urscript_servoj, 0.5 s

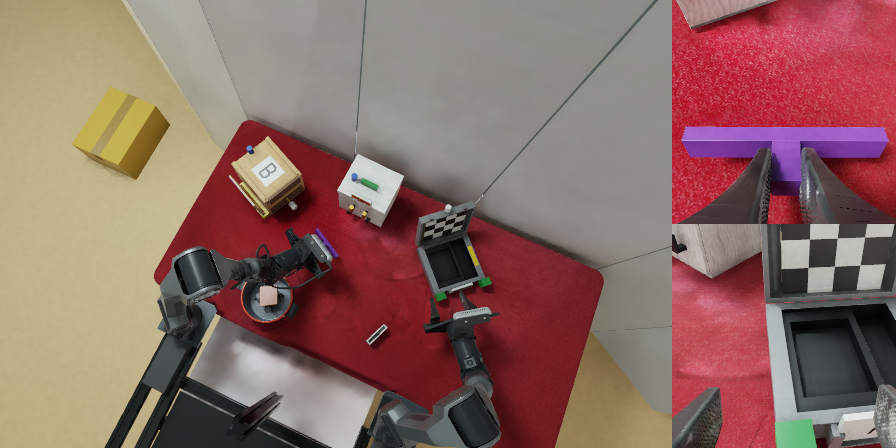R joints -35 103 -28 -80 -59 16, 335 -314 105, 74 51 -44, 58 -81 5, 73. L joints -39 111 -38 -21 -27 10, 334 66 48, 65 -33 -69, -47 -88 -1, 13. Camera 99 -110 1290, 24 13 -96, 42 -91 -1
servoj([-0.6035, 1.8004, -0.4849, -1.3878, -1.0261, 0.2784]) # right
rq_move(67) # right
servoj([-0.6810, 1.9391, -0.6623, -0.3653, -0.4743, 0.1779]) # left
rq_move(221) # left

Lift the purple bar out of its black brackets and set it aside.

servoj([-0.3864, 1.5038, -0.2431, -1.0710, -0.9502, 0.2661]) # right
rq_move(171) # right
servoj([-0.6512, 1.9866, -0.6381, -0.2008, -0.5048, 0.0653]) # left
rq_move(255) # left
